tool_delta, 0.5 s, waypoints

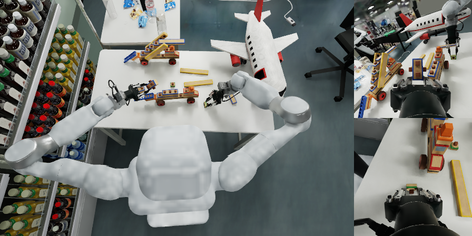R 179 1194 497, -49 87 -9, -18 0 98, 31. L -168 1023 531, 65 49 58, 48 32 -82, 31. Camera 1216, -1 95 32, 100 1 0

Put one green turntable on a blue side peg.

R539502473494509518469 L500500500500500500469
